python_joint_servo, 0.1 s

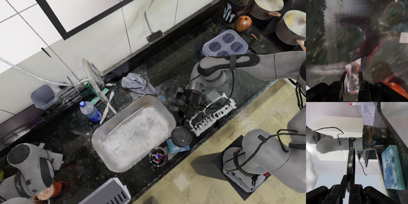R joints 99 -69 -122 -129 1 98 -39, 299 -196 124, -56 82 -3, 2 -3 -100, 10. L joints 18 25 -6 -125 24 149 79, 550 441 45, -1 16 -99, -100 -3 0, 24. Camera 254 44 1027, 25 -19 -95, -61 -80 0
right.servo_j([1.733, -1.210, -2.135, -2.243, 0.018, 1.706, -0.673])
right.gripper.move(0.010)
left.servo_j([0.307, 0.429, -0.106, -2.176, 0.417, 2.600, 1.375])
left.gripper.move(0.024)

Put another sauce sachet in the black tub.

right.gripper.move(0.000)
left.servo_j([0.281, 0.327, -0.137, -2.280, 0.386, 2.587, 1.334])
left.gripper.move(0.000)
